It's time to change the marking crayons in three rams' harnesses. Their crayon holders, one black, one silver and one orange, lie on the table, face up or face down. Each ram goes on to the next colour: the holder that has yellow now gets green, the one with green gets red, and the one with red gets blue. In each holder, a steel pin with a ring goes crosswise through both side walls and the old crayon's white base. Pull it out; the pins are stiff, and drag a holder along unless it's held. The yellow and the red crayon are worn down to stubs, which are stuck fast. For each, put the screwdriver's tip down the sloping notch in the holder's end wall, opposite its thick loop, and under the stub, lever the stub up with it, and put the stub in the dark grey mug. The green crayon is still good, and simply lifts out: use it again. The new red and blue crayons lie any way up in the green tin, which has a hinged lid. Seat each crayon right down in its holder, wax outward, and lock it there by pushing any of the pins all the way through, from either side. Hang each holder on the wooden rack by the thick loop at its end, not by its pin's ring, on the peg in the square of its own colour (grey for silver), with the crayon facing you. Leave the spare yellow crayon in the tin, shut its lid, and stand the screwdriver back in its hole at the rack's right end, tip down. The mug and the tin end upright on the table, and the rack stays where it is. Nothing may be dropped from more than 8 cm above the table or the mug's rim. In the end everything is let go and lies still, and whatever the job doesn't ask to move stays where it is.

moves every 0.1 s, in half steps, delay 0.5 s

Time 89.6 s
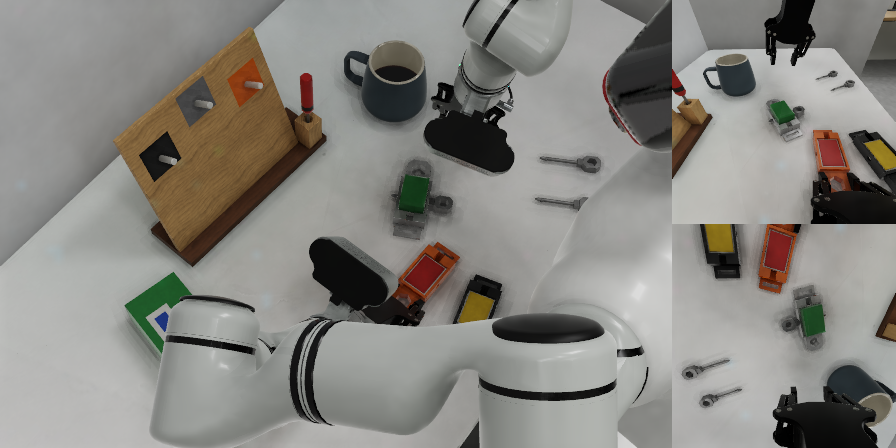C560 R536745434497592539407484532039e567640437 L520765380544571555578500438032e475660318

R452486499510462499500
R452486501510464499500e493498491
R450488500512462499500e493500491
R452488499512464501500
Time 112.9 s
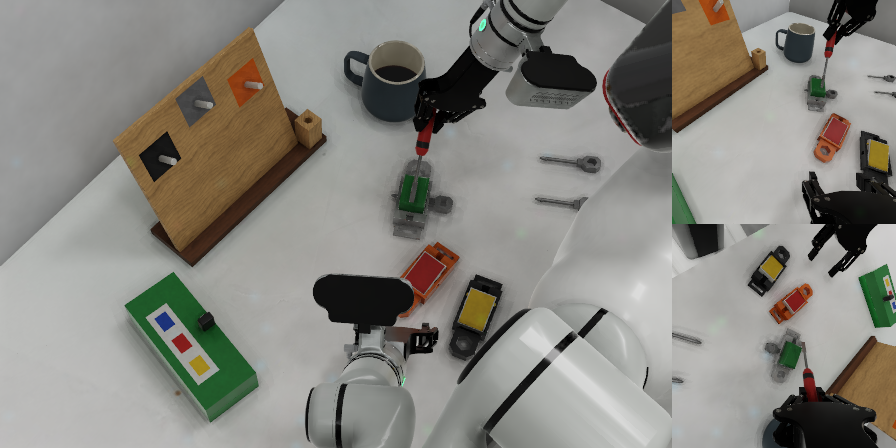C560 R522738428456590499413457474016e603644452 L513757367513584552599488495058e494675270

R469488511520490502490 L468490514492486499500
R467488506518488502490 L464492512492484501500
R456488517528486499490 L444488512486472500500
R463488510520490502490 L460488514492484501500e478494536
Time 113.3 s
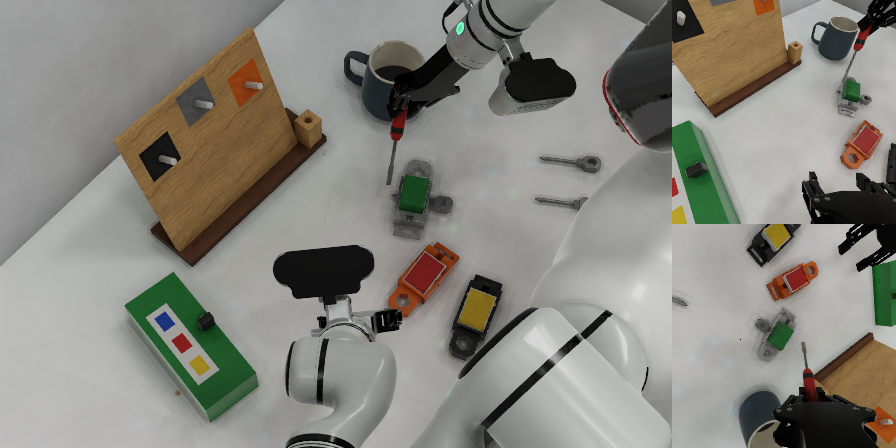C560 R514734431452587511419461457016e595644451 L502754369505589545598488513058e491676275

R465488506520490500490 L466490514492484501500
R458488517530486497490 L444488512488472503500
R463488506520490500490 L460488516494484503500
R471492505516492498490 L470490513496488502500
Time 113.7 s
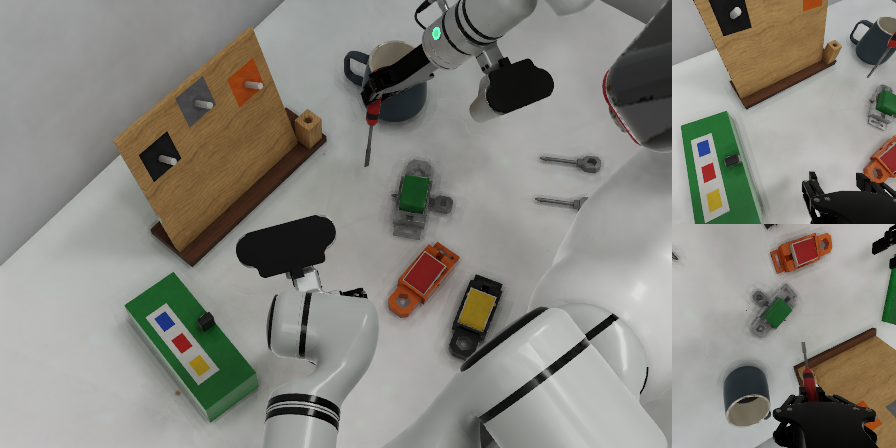C560 R506732435450584522423469444016e586644448 L491752371498593537594490531058e488677283

R469492511523490497490 L463492510492480501500
R465488508520490498490 L462490514494482503500
R479494504512494499490 L479492510496490502500
R483494506510496499490 L481494506496492502500
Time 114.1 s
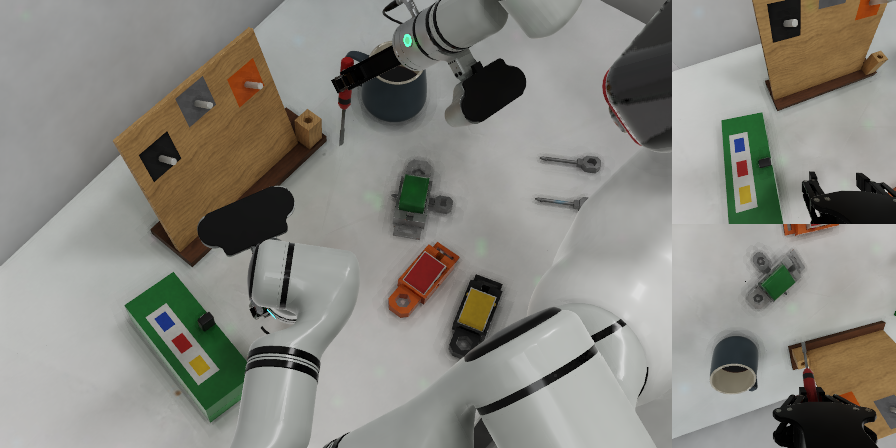C560 R498729436448580531428478434016e577644444 L483750374492595531590493544058e484676291

R483496506512496497490 L481496506498490502500
R481494504512496499490 L483494508498492502500
R486496500508496499490 L485496506498494502500
R490498503508498499490 L487496507498494502500
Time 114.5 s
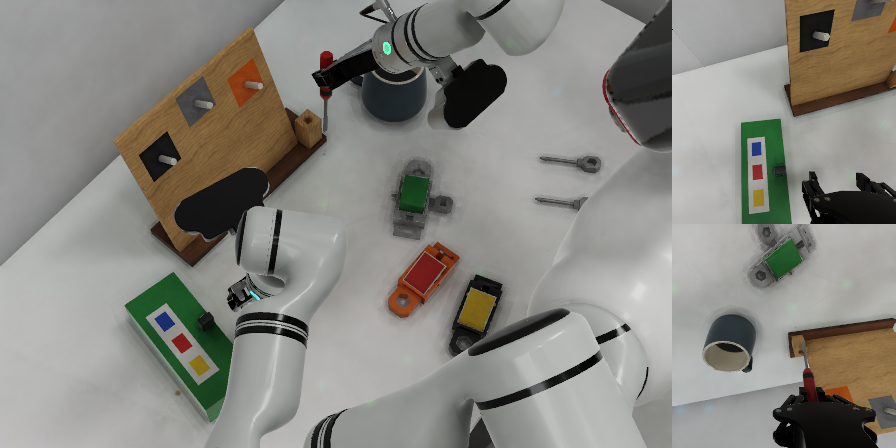C560 R493727438447576538432488428016e572644440 L476748375488596525584496554058e483675297

R490498503508498499490 L490496503498494502500
R490498501506496499490e485492490 L487496505498494502500
R490496503506496499490e487490490 L487496505498494500500
R492496503 L491496505
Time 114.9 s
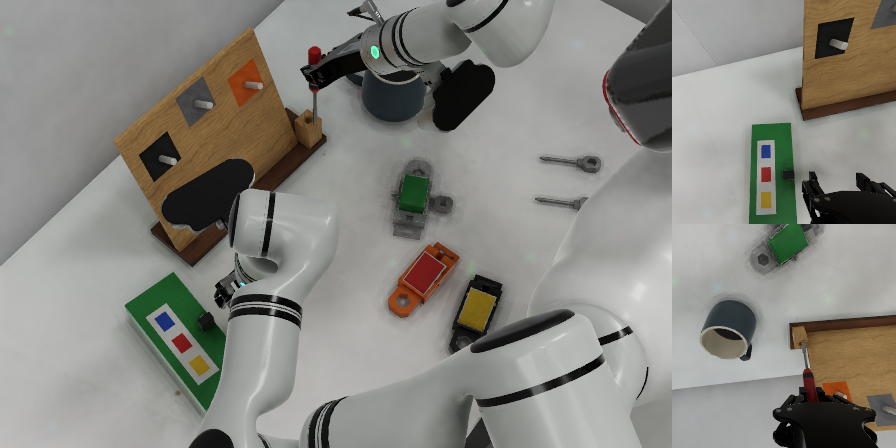C560 R490727439447574541434494425016e569643438 L473748376486596523581498559058e482674300

R496498502
hold
hold
hold
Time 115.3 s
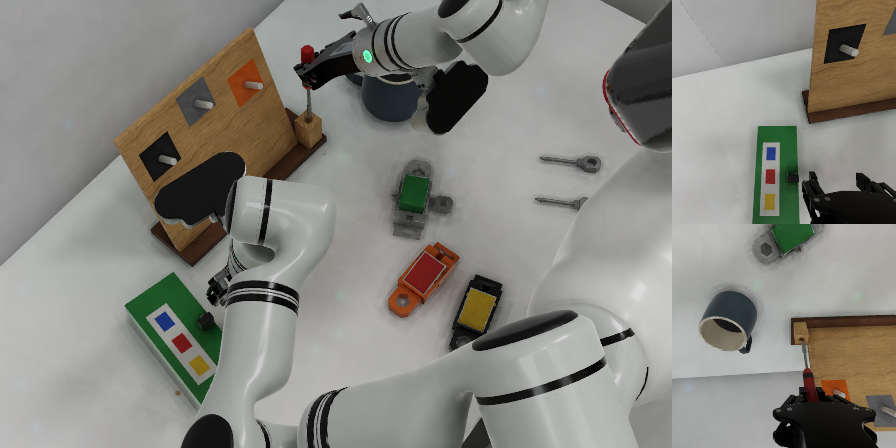C560 R487726440446572544435499424016e566643436 L470747376484597520578500563058e481674302

R500510498 L498520500
R500518498502500498490 L496540498
R502524498 L497534492
R502522498 L495520493
R502530500 L493508495
R500538500 L495504493
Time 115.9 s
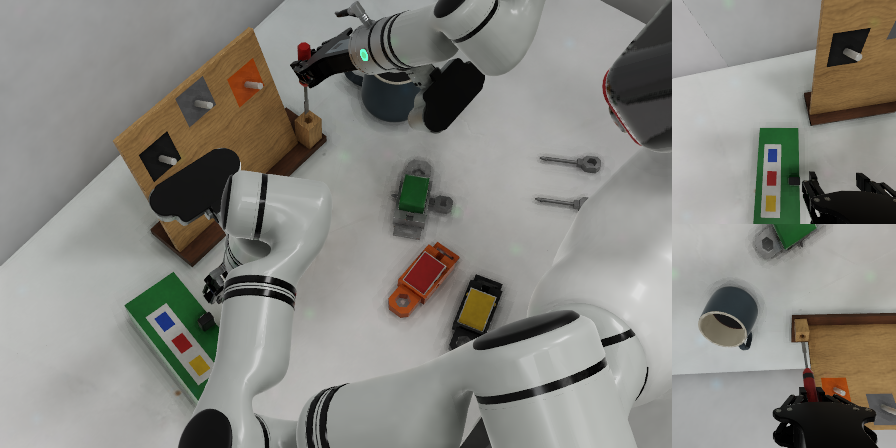C560 R487726440446572545436499424016e565643435 L469748377484597520577500563058e482674303

R502546498 L489490491
R502550498 L485478486
R502532500 L478472481
R500510498 L474472477
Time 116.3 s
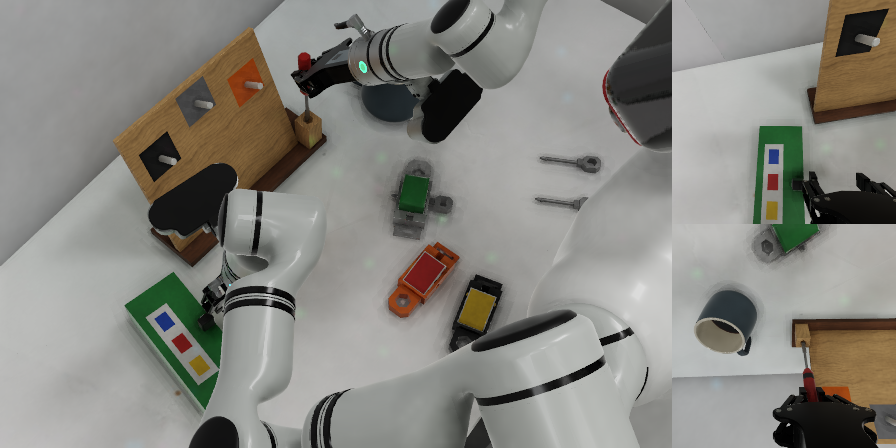C560 R487731440447572545436501424016e565646433 L468753376484597520577500563058e482675302

L469474472
L467478470
L465482468
L466486466
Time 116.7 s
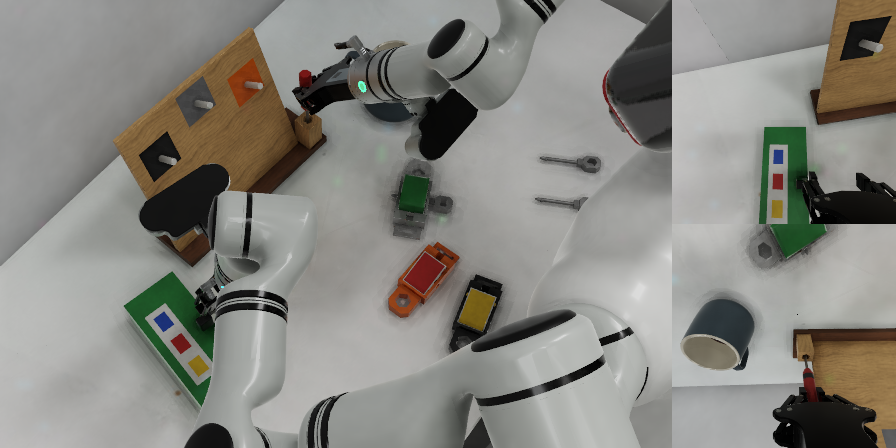C560 R487740440447572545436501424016e565651431 L466749374485597521578499563058e481673299

L466492464
L466496464
L466502464
L466504466
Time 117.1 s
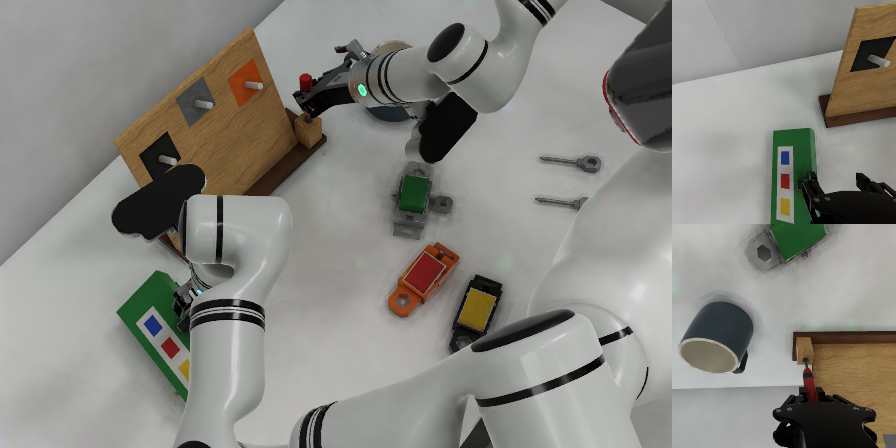C560 R487740440447572545436501424016e565651431 L460744370484596521578499563058e479670295

L468508466
L467510468
L469514470
L473516473
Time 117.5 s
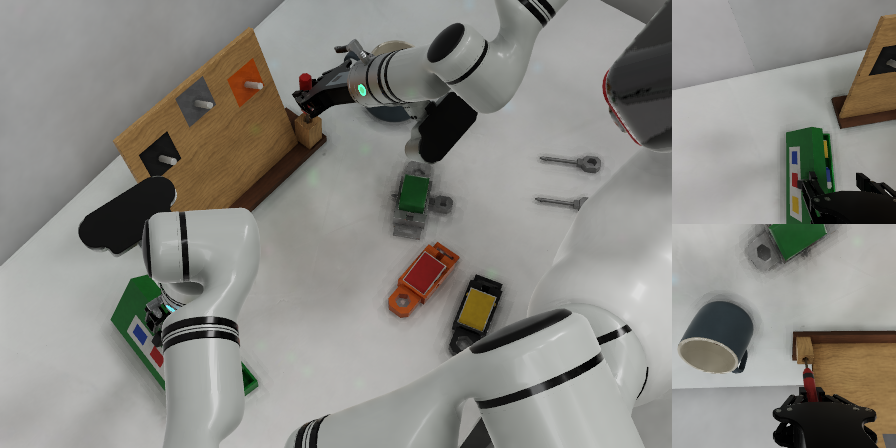C560 R487740440447572545436501424016e565651431 L454742364484596521578500563058e477667291

L480514480
L485512486
L493480493
L498450496
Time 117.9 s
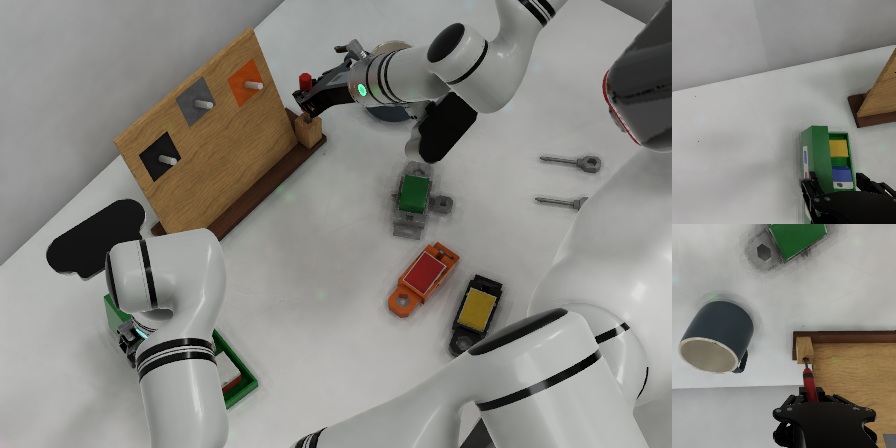C560 R487740440447572545436501424016e565651431 L448744359484597520578500563058e477666287

L498460500
L506478499491500495500
L517482496483498488500
L522484502478500483500
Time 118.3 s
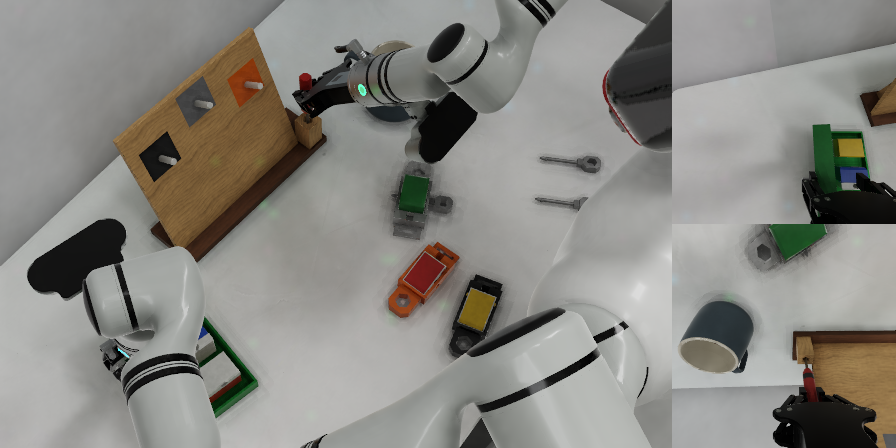C560 R487740440447572545436501424016e565651431 L444745355484597520577499564058e477664286

L528494499472500477500
L530494505474502477500
L525494509480502482500
L521496506483502486500
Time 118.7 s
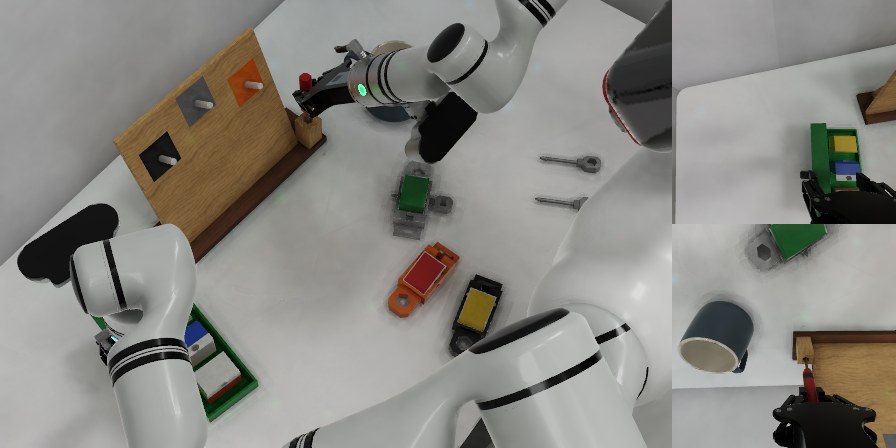C560 R487740440447572545436501424016e565651431 L445739354487598516577500564058e475661288

L514498504489502493500
L512500503491502493500
L514500500489500491500
L516498502489500489500
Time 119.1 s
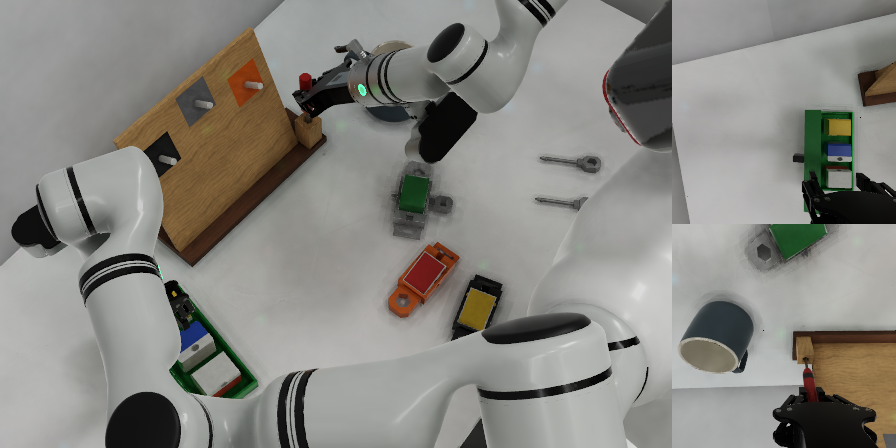C560 R487740440447572545436501424016e565651431 L451737354504600496576500564058e471656303

L516498504487502488500
L514500504487500490500
L511500505494502495500
L506500503
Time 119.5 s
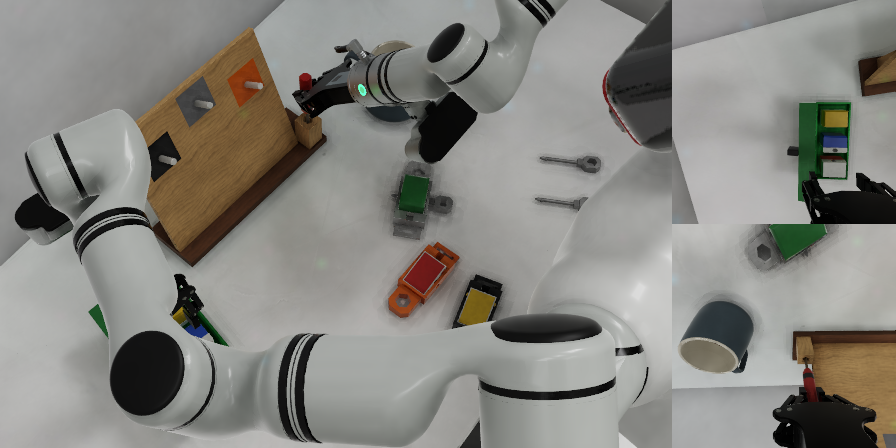C560 R487740440447572545436501424016e565651431 L453737354510599487577500564058e471654313

hold
hold
hold
R500500500500500500525 L497520508506498505500
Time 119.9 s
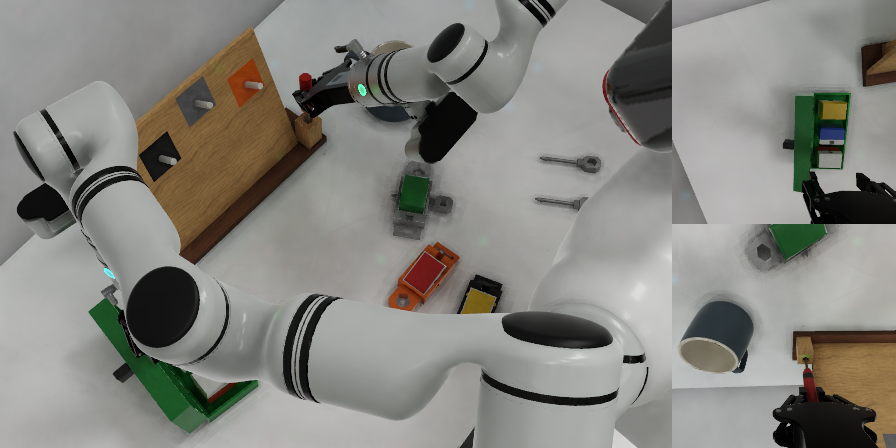C560 R487740440447572545436501424016e565651431 L456737354516597480577500564058e473652322

R500500500500500500525 L496540518513498512500
R502498500500500500518 L497556524517500514500
R502496498 L497564526519500514500
R518476486 L499558524517498514500
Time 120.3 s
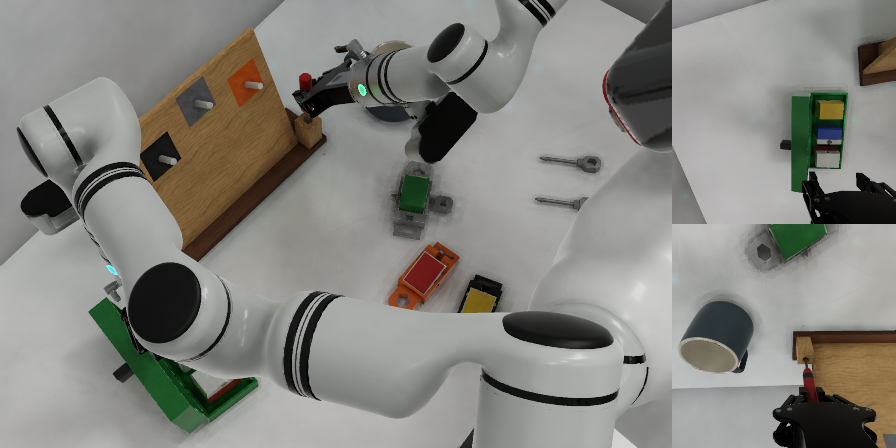C560 R487740440447572545436501424016e565651431 L456737354516597480577500563058e473653321

R531456473 L500550520515500512500
R529464473494504503508 L501528510507500507500
R525480479488508503508 L502510500
R527500479479512504505
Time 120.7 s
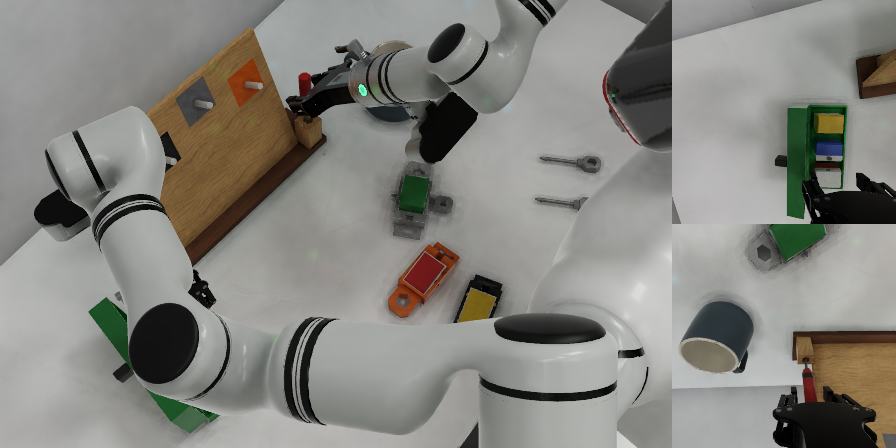C560 R487739440447572545436501423039e565651431 L455747360507599492577500564058e474658315

R527510473471518507500
R531518471467520506500
R528516469467520504500
R529516471467520504500
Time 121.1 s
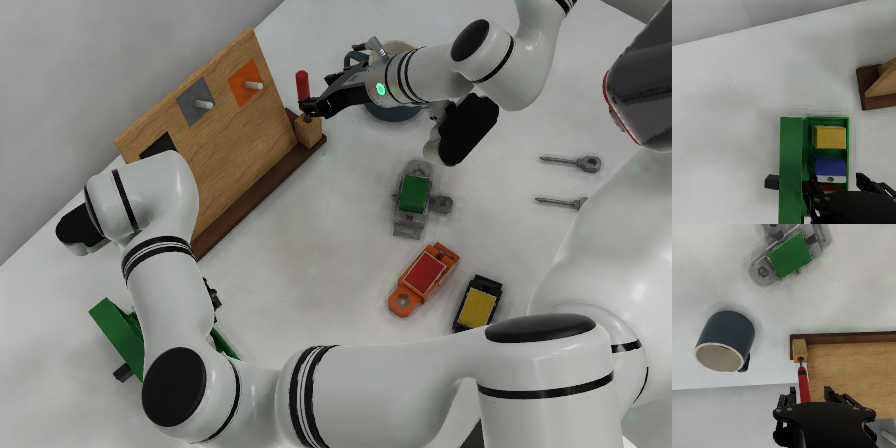C560 R493733434447573543434496425046e567649434 L455753362502600498576500565058e475663311

R527516471467520504500
R529518471468522500500
R528516469468522500500
R528516469468522500500
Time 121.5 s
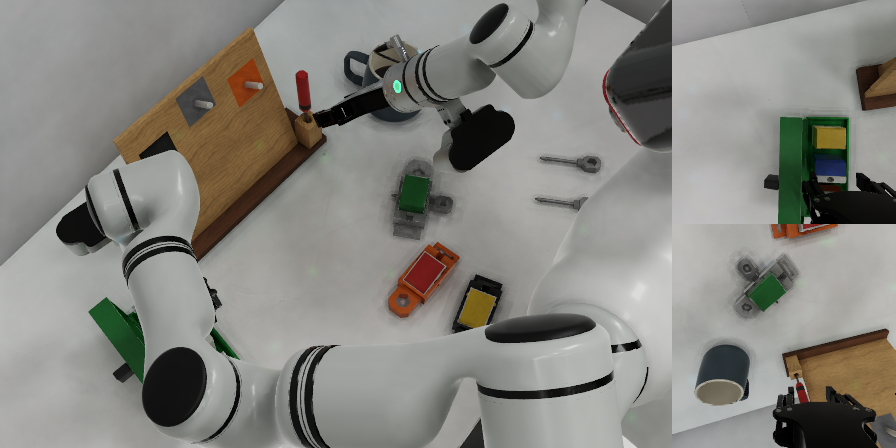C560 R499736428449579534424478439046e572651438 L455753362502600497576500565058e475663311

R529516471468522500500
R527514471468522498500
R527516471470524497500e525508507
R526514469470524497500
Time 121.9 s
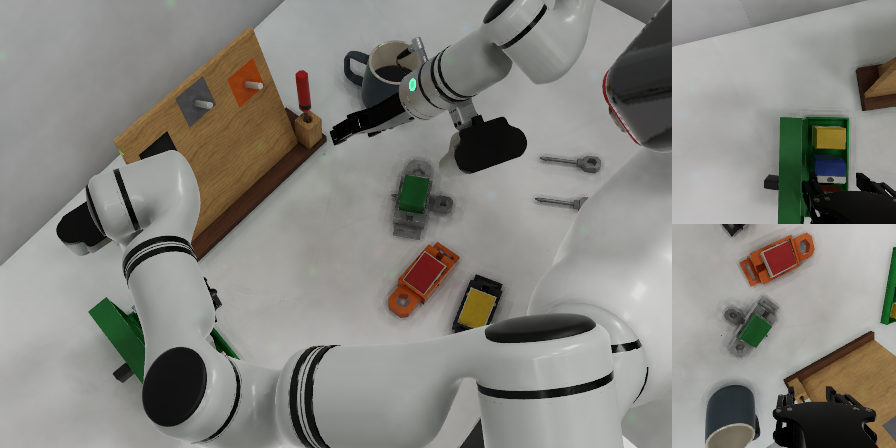C560 R504739422452585522417464458046e579654441 L455753362501600498576501565058e475663311

R528514467470522497500
R528516469470524495500
R528516469471526493500
R528514469471526493500
